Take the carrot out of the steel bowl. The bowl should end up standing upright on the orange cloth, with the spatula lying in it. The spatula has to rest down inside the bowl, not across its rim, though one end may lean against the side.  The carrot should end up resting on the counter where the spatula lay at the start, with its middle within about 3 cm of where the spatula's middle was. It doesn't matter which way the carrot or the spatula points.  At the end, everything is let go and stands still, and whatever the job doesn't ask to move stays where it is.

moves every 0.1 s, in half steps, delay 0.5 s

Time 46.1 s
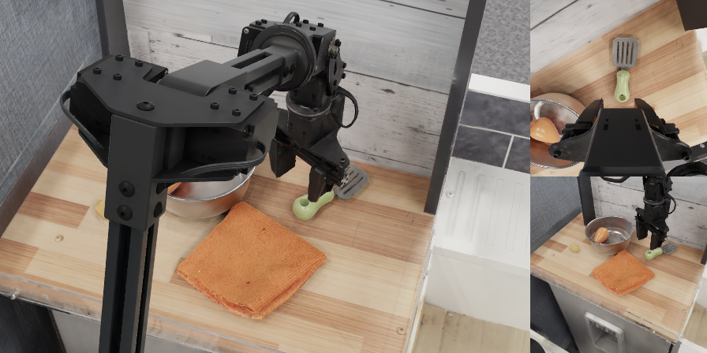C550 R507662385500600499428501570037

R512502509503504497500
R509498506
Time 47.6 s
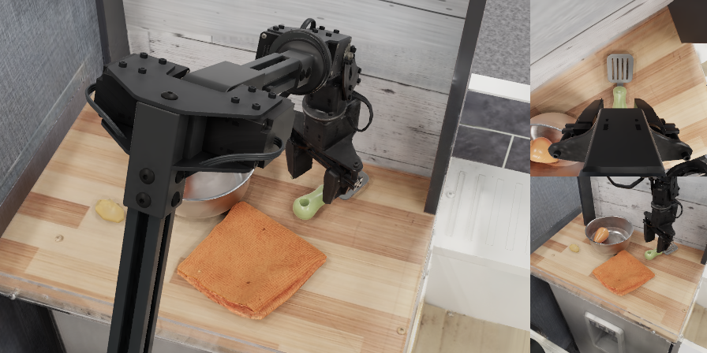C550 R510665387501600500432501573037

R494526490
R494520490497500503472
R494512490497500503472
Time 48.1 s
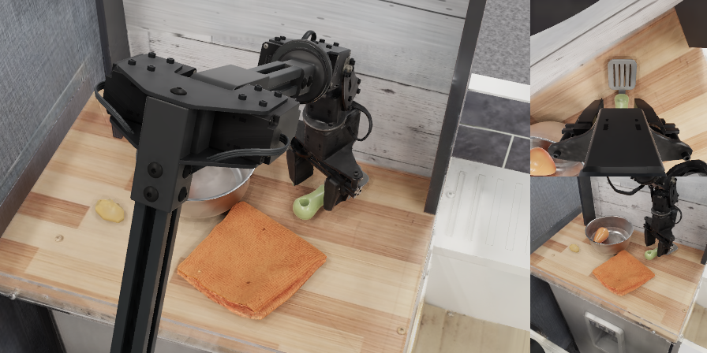C550 R511670388501600501432500573037

R493508492497500503492
R493506492497500503492
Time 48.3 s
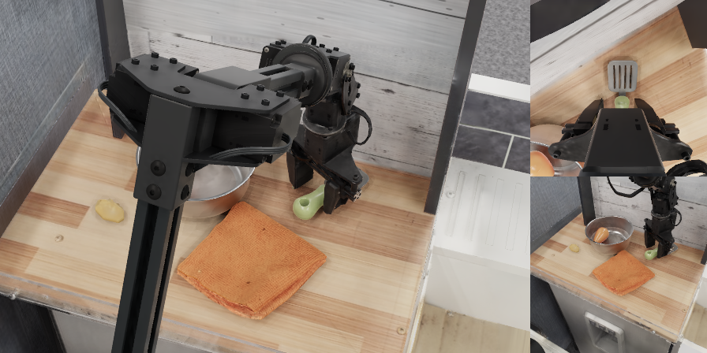C550 R511671388501600501432500573025

R495476495500502502490
R498446500
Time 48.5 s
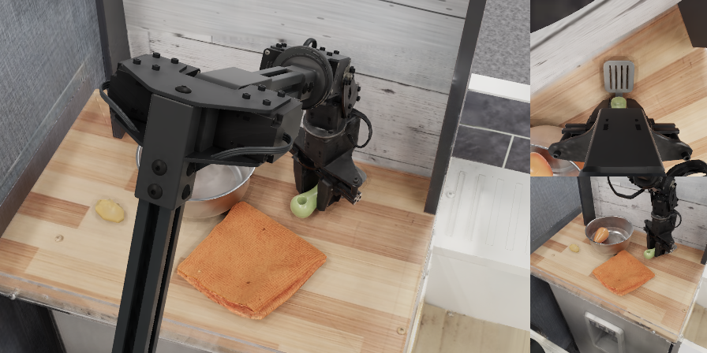C550 R511671388501600501432500573018

R498458502
R501474506
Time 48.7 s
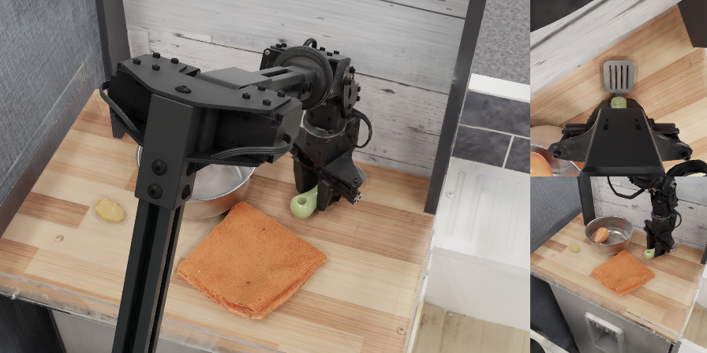C550 R511671388501600501432500573018

R501488506
R501488504
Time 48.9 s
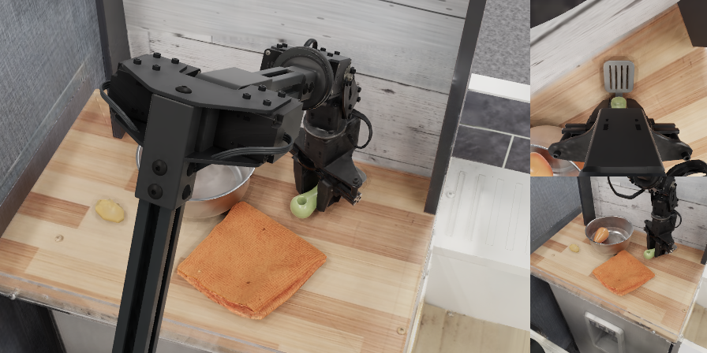C550 R511671388501600501432500573018

R501488506
R501488506
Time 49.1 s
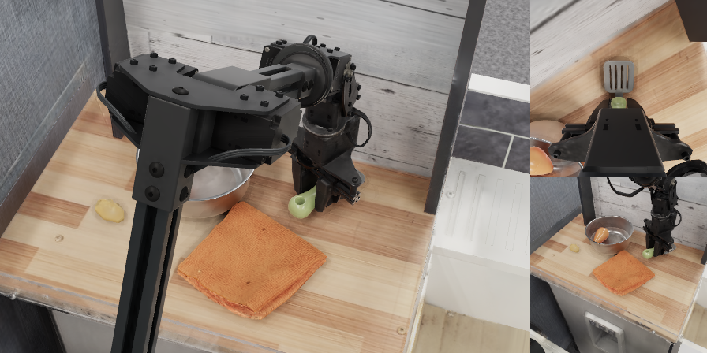C550 R510668386500600499432501574018

R501490506
R500494502
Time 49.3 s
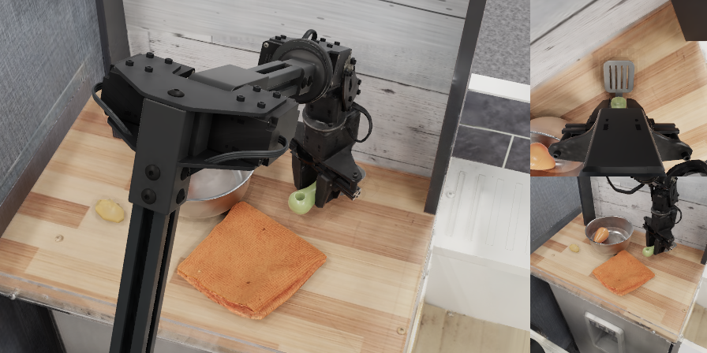C550 R510668386500600499432501574018

hold
hold
hold
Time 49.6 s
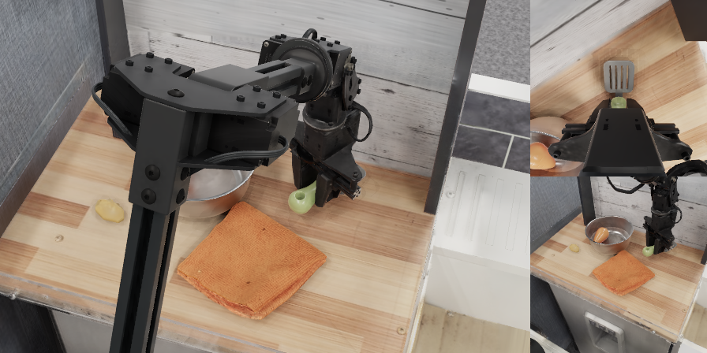C550 R510667387500600499432501574018

hold
R519504480
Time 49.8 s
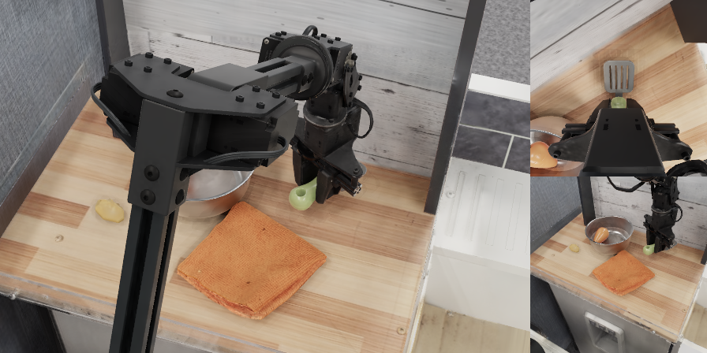C550 R510667387500600500432500574018

R535510461500498498490
R532510464
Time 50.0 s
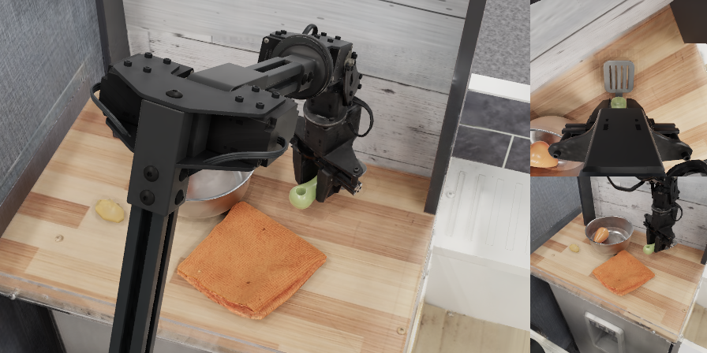C550 R510667387500600500432500574018

R530514466
R529512470
R530514468
R527512471
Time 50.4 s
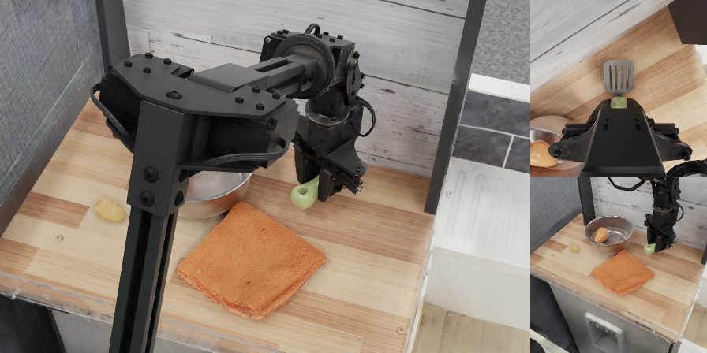C550 R512666386500600500432500573018

R519512478
R512514482
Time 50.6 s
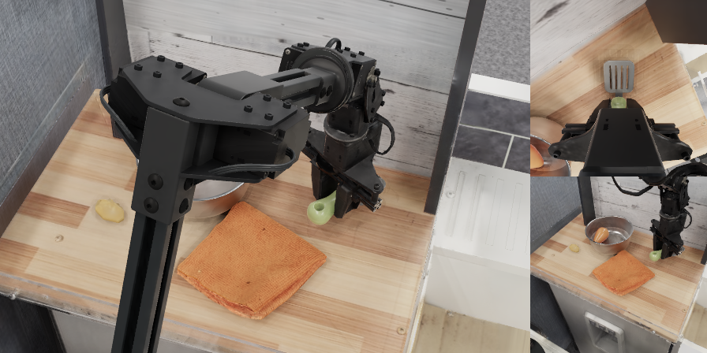C550 R515667382500600499433500574018

R507518487
R505520489498498502490
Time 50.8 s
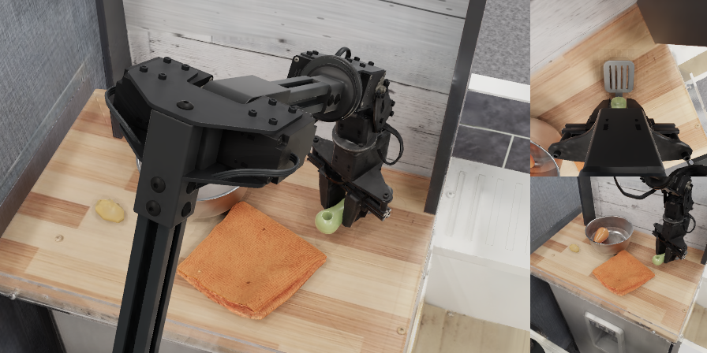C550 R517668380500600499432500574018

R503522488
R503524488
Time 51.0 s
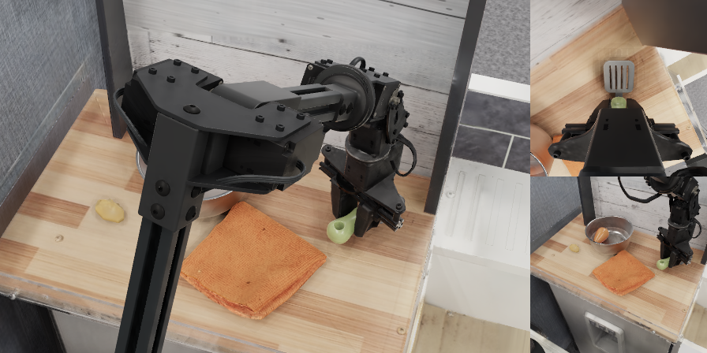C550 R520669377500600500433500574018

R502522490
R500518492498500502519
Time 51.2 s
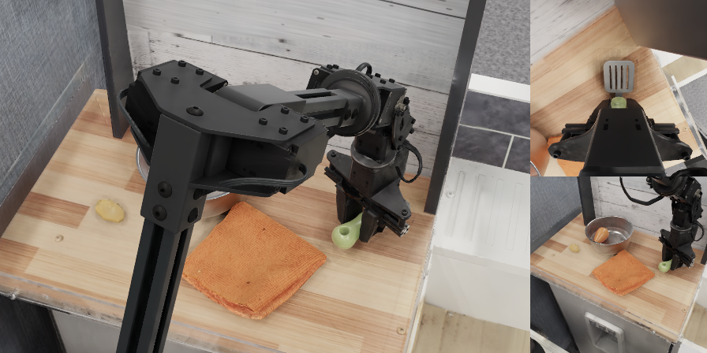C550 R521669376500600500433500574018

R498516491496500501519
R498512491498500502514
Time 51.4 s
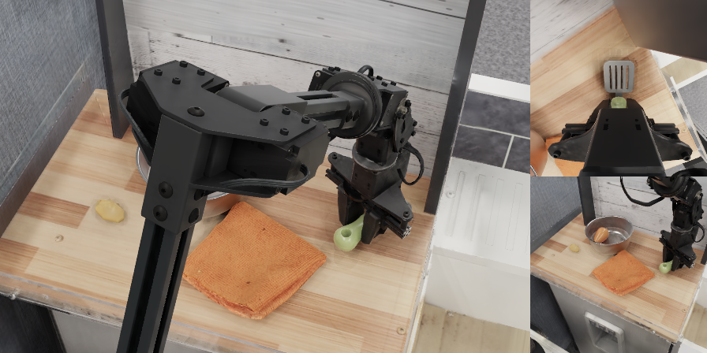C550 R521669376500600501432500573018

R498512491
R498512491
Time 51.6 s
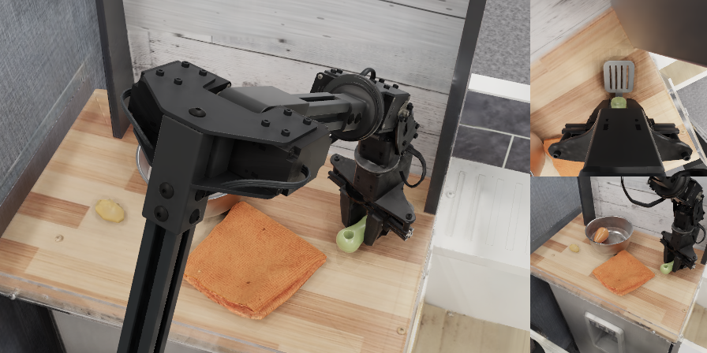C550 R522670376501600501432500573018

R498514491
R501508496
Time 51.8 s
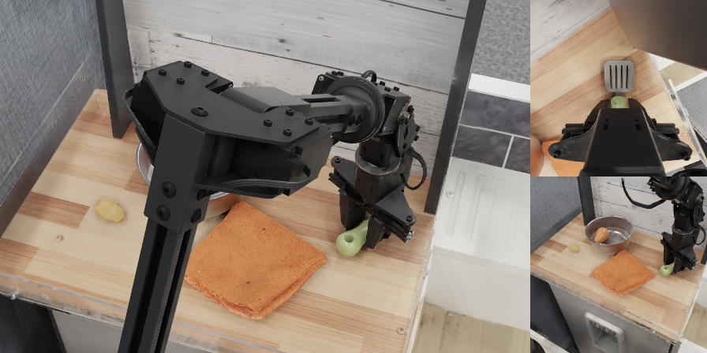C550 R522670376501600501432500573034

R501506496
R500504498
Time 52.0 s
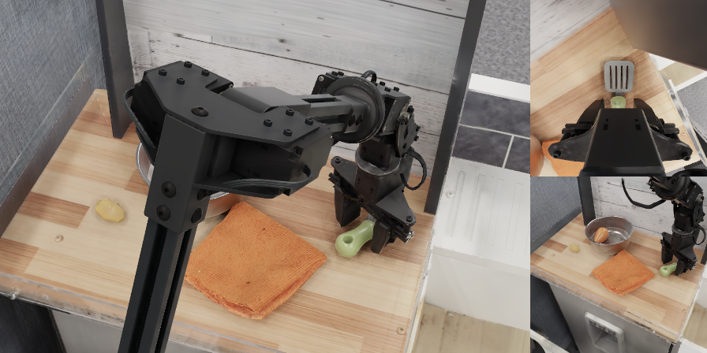C550 R522670376501600501432500573035

hold
hold
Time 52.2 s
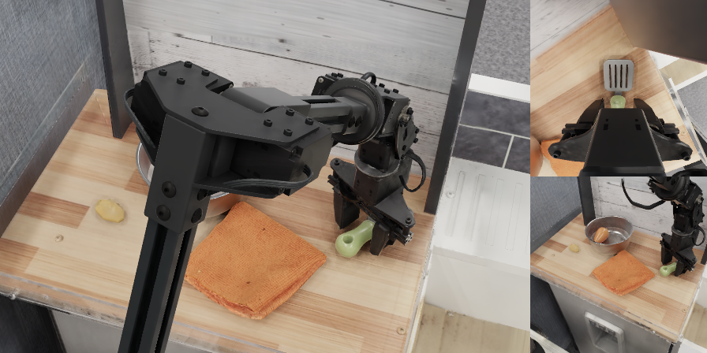C550 R522671376500600501432500573035

hold
R490464508500496500500
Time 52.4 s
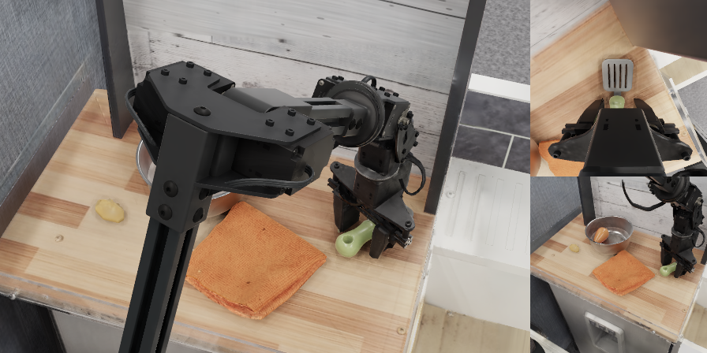C550 R522671375500600500432500573035

R482424517502492500500
R460428526503484503510
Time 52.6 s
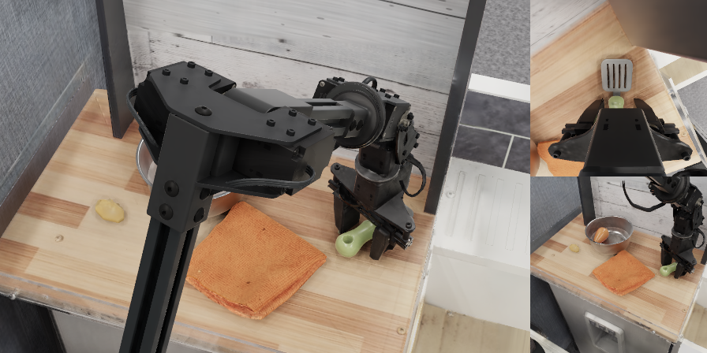C550 R522672375500600500432500573035

R448436540508478502510
R440456538505476503506
R437468537505474503500
R432472538507472504500
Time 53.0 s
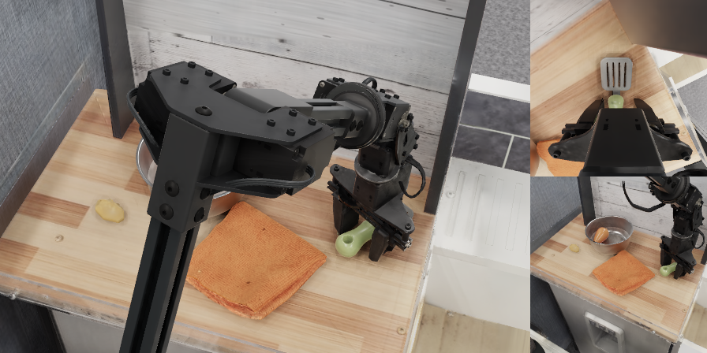C550 R521669374498600497432501573035

R433476536505474503500
R431478536505474505500
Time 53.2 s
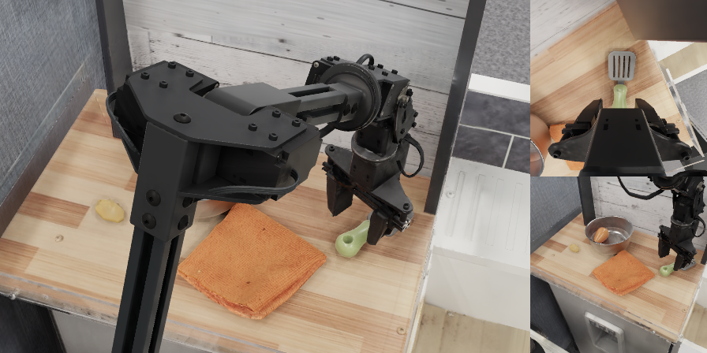C550 R517664377497600499428499569044

R428482538505472505500
R433484534505474505500
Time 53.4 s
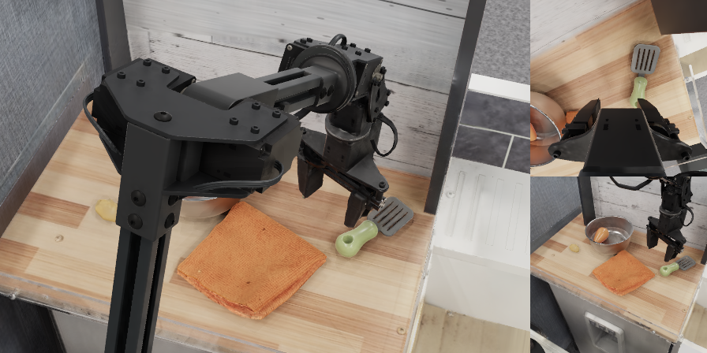C550 R511662379496600500423497563044

R433484533505476505500
R438484529505478505500
